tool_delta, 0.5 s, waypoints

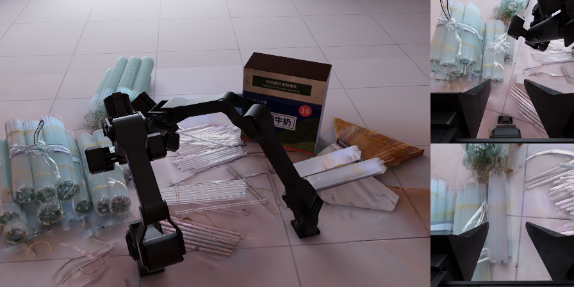R -232 862 1085, -44 79 42, 90 40 19, 67. L -226 715 834, -21 81 55, 93 0 36, 59. Camera 945, 0 62 79, 100 0 0

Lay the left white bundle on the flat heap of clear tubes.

R500489508502502498499 L501501502500499500501
